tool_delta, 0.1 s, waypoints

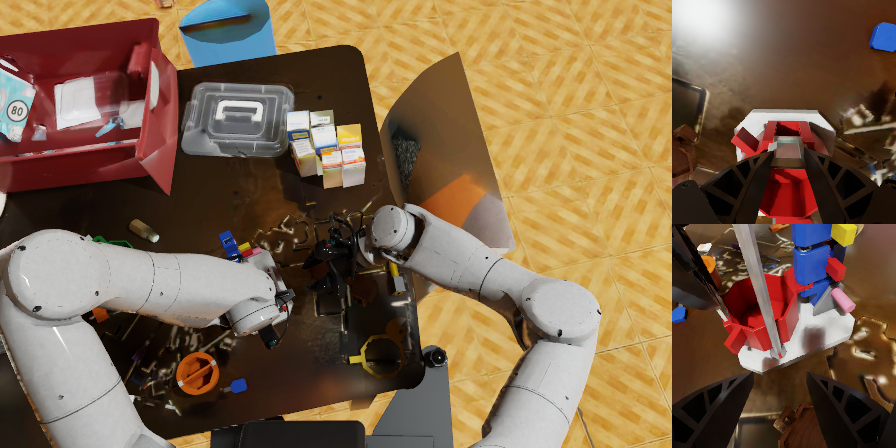R -68 1097 331, -71 69 -12, -6 10 99, 43. L -168 1090 248, -5 99 13, -89 2 -46, 34. Camera 1194, -1 92 38, 100 1 0

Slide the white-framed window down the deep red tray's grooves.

R500500500500500500501 L500500505500500501495
